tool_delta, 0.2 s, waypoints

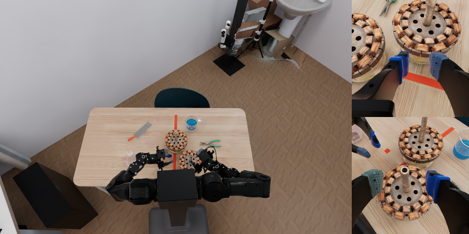R 78 1141 374, -60 55 59, 70 -1 72, 55. L -60 1222 388, 83 52 20, 24 -1 -97, 27. Camera 1370, -2 88 48, 100 2 0

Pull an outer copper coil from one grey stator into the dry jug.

R484498500499497502499 L504488506495494506499
